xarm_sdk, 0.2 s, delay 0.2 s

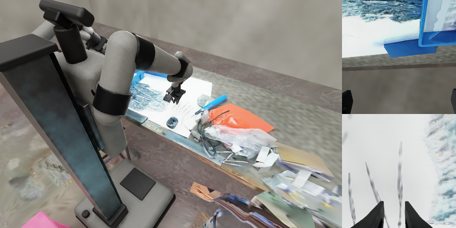R 479 -36 31, 0 -1 -100, -2 100 -1, 19. L 276 249 362, 57 1 -82, 1 100 2, 89. Camera -274 -513 775, 60 41 -69, 57 -82 0
right.set_servo_cartesian([478.9, -36.1, 31.0, -179.5, 0.3, -178.8])
right.set_gripper_position(179)
left.set_servo_cartesian([275.7, 248.9, 362.0, 178.6, 34.9, 178.4])
left.set_gripper_position(841)

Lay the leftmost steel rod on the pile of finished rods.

right.set_servo_cartesian([473.8, -30.5, 19.3, -180.2, -0.2, -178.4])
right.set_gripper_position(196)
left.set_servo_cartesian([275.8, 248.9, 362.0, 178.6, 34.9, 178.4])
